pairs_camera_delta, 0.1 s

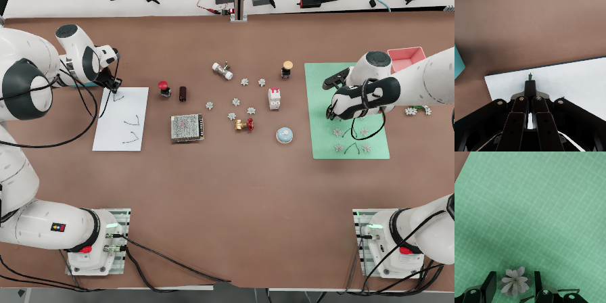R 445 -150 1111, 3 33 95, 87 -47 13, 43. L -490 -265 1177, 3 33 94, 98 16 -9, 3. Camera 1032, -3 -33 -94

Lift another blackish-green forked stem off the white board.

R: position x=-19 y=-12 z=-38 rotation rx=-4.1 ry=-2.4 rz=+4.0 grip=+3 | L: position x=+2 y=+2 z=-1 rotation rx=-0.1 ry=+0.0 rz=+0.0 grip=-3
